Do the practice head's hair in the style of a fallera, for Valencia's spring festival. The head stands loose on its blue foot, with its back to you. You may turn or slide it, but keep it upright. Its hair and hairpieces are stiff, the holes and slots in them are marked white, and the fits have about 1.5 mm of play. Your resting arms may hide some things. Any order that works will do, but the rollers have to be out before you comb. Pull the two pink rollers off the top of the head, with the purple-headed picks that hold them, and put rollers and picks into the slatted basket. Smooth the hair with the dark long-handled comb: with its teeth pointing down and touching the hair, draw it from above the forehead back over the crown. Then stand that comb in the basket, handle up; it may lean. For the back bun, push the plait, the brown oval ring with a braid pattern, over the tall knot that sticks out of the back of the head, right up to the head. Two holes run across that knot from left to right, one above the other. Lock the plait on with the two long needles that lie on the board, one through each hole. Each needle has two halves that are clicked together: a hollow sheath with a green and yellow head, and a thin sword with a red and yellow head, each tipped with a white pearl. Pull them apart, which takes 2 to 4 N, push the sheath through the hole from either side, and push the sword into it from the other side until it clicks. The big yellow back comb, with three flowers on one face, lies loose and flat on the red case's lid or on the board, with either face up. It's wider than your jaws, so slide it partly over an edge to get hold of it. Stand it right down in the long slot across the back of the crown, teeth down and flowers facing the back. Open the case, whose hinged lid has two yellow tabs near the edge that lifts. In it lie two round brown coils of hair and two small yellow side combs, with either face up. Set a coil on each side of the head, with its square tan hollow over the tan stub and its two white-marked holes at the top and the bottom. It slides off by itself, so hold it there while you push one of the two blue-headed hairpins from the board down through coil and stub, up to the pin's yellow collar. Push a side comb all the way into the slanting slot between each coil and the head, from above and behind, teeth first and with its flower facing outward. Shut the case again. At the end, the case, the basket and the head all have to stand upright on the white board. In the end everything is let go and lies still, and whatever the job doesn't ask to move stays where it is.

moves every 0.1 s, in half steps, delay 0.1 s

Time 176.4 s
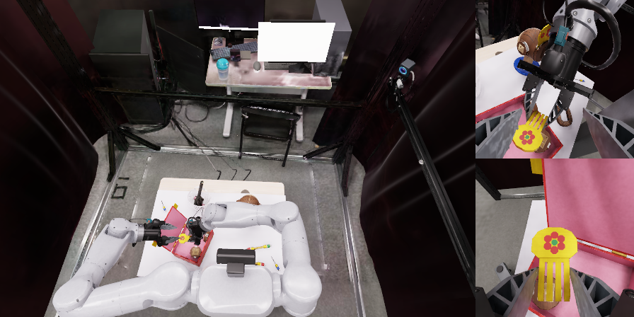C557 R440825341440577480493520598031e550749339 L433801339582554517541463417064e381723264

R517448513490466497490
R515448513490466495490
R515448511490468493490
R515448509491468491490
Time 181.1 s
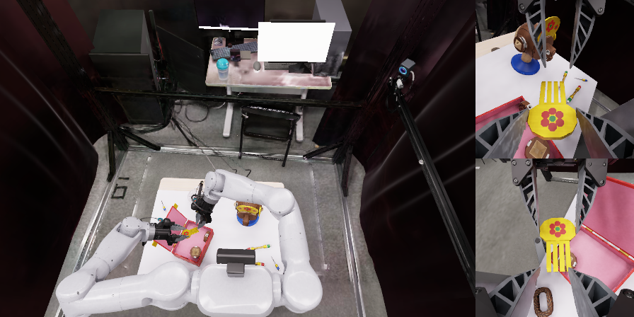C557 R454801348458576450462535585029e545728344 L442806341581557516543462418049e381724269

R528514494502510502500
R526514494502512502500
R526516494504512502500
R527516492502510502500
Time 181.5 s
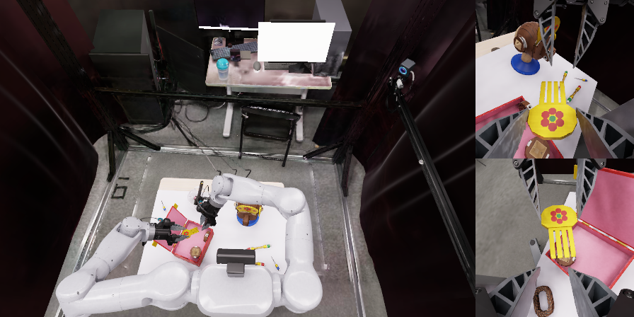C557 R458803347453577456468532589029e554729344 L442806341581557516543462418049e381724269

R527516492502510502500
R526516494502510502500
R527514492502510502500
R527516492502512500500
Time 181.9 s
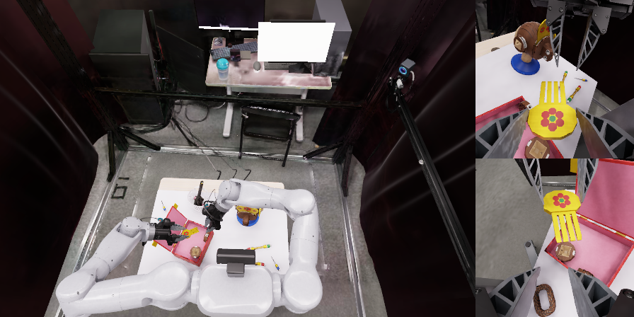C557 R463806345449577460473530592029e563730342 L442806341581557516543462418049e381724269

R527516492502512502500
R527516492504512502500
R527516492504512502500
R525514490502510502500
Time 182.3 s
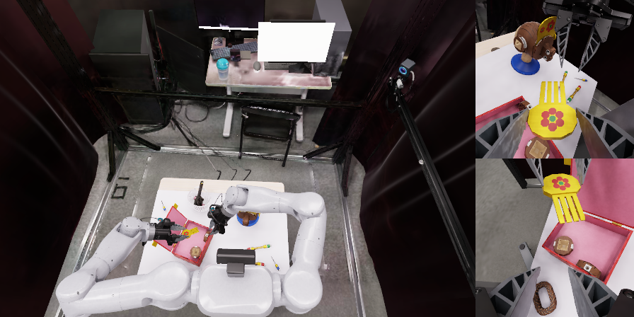C557 R468809344446577467481527594029e571732340 L442806341581557516543462418049e381724269

R525516492502510502500
R527516492502510502500
R527516490502512502500
R527518492502512502500
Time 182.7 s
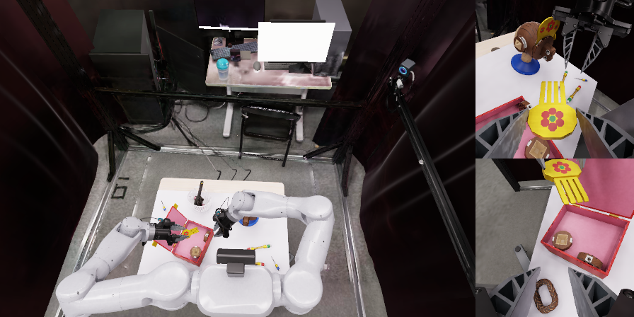C557 R472812342442577473487524596029e578734337 L442806341581557516543462418049e381724269

R527518490502510502500
R527518490502510500500
R527516492504510500500
R527516492504512502500
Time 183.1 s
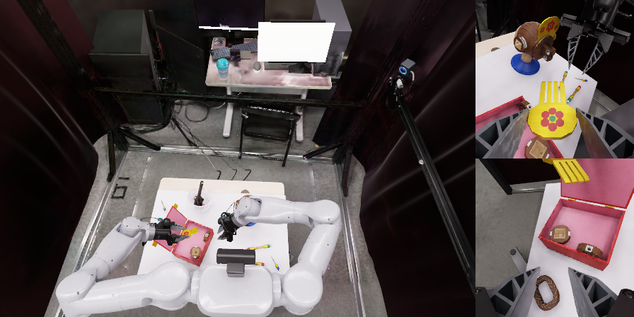C557 R477815340440577478494522597029e585736333 L442806341581557516543462418049e381724269

R527518492502512502500
R529520490502510502500
R527518490504510502500
R527518490502512500500
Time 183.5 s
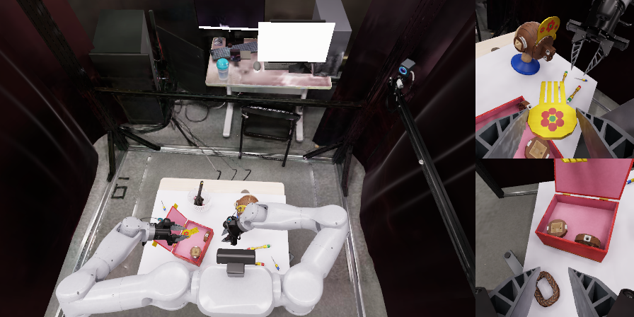C557 R482818339437576485501520598029e591738329 L442806341581557516543462418049e381724269

R527516490502512500500
R525516492504510502500
R527518490504510502500
R527518490502510502500
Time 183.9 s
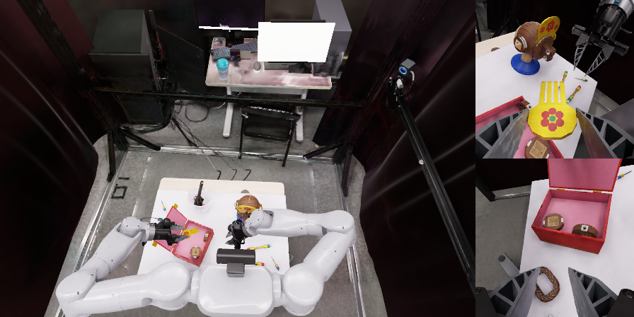C557 R486821337435576492508517598029e596739324 L442806341581557516543462418049e381724269

R527518490502510502500
R527518492504512500500
R527518490502512500500
R527516488502510502500
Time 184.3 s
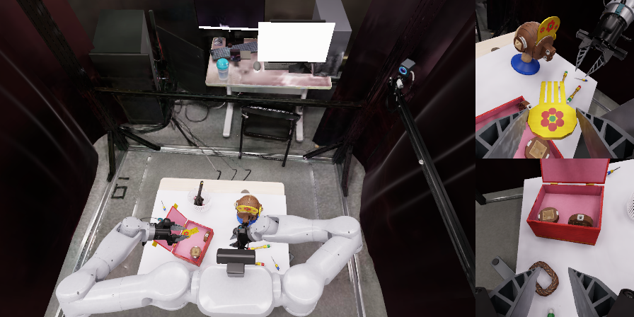C557 R491824335434575498515515598029e601741319 L442806341581557516543462418049e381724269

R527516492504510502500e524512466
R527518490502512500500e522512465
R527518490502512502500
R527516490504512502500
